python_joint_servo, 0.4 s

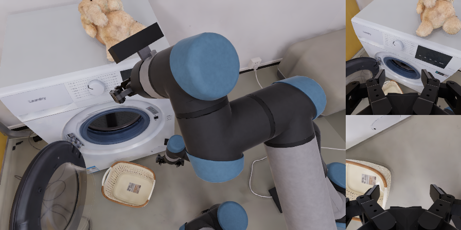R joints -129 -46 88 -139 -87 74, 343 395 284, 4 12 -99, -39 -91 -13, 85. L joints -173 -116 77 -95 -77 -13, 333 479 1000, 64 30 -70, 42 -91 0, 63. Camera -1 486 1371, 50 -16 -85, -31 -95 0
right.servo_j([-2.258, -0.803, 1.537, -2.426, -1.526, 1.283])
right.gripper.move(0.085)
left.servo_j([-3.026, -2.019, 1.337, -1.650, -1.347, -0.226])
left.gripper.move(0.063)

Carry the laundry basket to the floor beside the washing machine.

right.servo_j([-2.095, -0.586, 1.278, -2.396, -1.575, 1.607])
